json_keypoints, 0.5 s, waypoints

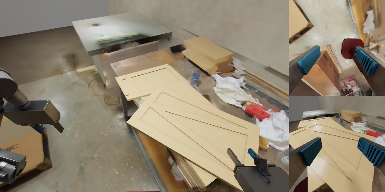R 265 -383 278, 92 0 -38, 0 -100 -2, 74. L 355 387 301, 3 -2 -100, 2 -100 2, 74. Base. Head 0 47. Camera 57 -1 818, 69 -1 -72, -1 -100 1
{"right": {"points": [153.8, -383.1, 324.2, 264.8, -335.6, 279.0, 264.6, -429.6, 277.5]}, "left": {"points": [351.3, 388.7, 420.6, 356.4, 339.8, 301.5, 354.6, 433.7, 299.8]}, "base": [0.0, 0.0, 0.000], "head": [0.000, 0.814]}

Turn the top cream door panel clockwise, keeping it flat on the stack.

{"right": {"points": [153.7, -383.3, 324.0, 264.7, -335.7, 279.0, 264.6, -429.7, 277.5]}, "left": {"points": [351.1, 388.9, 420.6, 356.3, 339.8, 301.5, 354.7, 433.7, 299.8]}, "base": [5.9, 3.4, 0.011]}
